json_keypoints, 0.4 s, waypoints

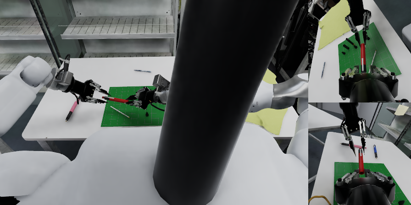R 502 152 82, 33 81 -49, 94 -21 28, 15. L 515 231 90, 27 -64 -72, -84 22 -50, 31. Camera -102 29 688, 70 1 -71, -2 -100 -3
{"right": {"points": [462.5, 54.7, 140.9, 485.8, 155.4, 77.5, 518.3, 147.9, 87.1]}, "left": {"points": [482.6, 307.0, 176.8, 493.5, 236.3, 77.2, 536.2, 225.1, 102.8]}}

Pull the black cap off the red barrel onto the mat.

{"right": {"points": [462.3, 55.3, 141.7, 492.7, 154.2, 80.2, 511.5, 149.8, 85.6]}, "left": {"points": [492.0, 311.7, 185.3, 510.8, 241.7, 89.2, 528.3, 237.4, 97.8]}}
